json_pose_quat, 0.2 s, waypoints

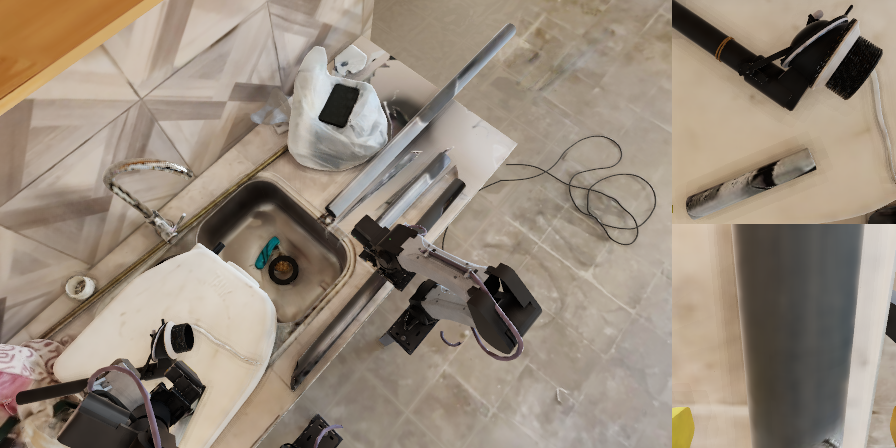R 146 -248 39, 1 -8 -100, -100 -3 -1, 81. L 270 267 323, 47 -1 -88, -3 -100 -1, 94. Camera 69 30 1071, 23 -25 -94, -74 -67 0
{"right": {"position": [0.146, -0.248, 0.039], "rotation": [0.026, 0.716, -0.697, 0.032], "gripper": 0.081}, "left": {"position": [0.270, 0.267, 0.323], "rotation": [0.000, -0.971, 0.016, -0.240], "gripper": 0.094}}

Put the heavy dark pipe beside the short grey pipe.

{"right": {"position": [0.142, -0.250, 0.029], "rotation": [0.042, 0.714, -0.698, 0.027], "gripper": 0.082}, "left": {"rotation": [0.000, -0.970, 0.016, -0.241]}}
